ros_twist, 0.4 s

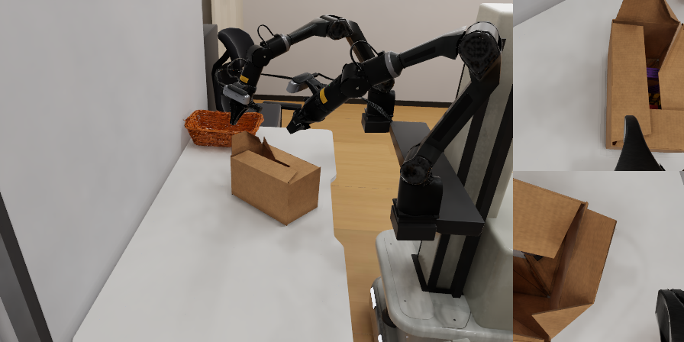R 484 -73 227, 34 17 -93, 89 -39 25, 0. L 282 153 317, 57 -40 -72, -57 -82 0, 39. Camera 276 1183 758, 9 -87 -49, -99 -11 0

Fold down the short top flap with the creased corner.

right_twist: {linear: {x: -0.016, y: 0.044, z: -0.048}, angular: {x: 0.03, y: 0.09, z: -0.16}}
right_gripper: {position: 0.000}
left_twist: {linear: {x: 0.000, y: 0.000, z: 0.000}, angular: {x: 0.00, y: 0.00, z: 0.00}}
left_gripper: {position: 0.040}
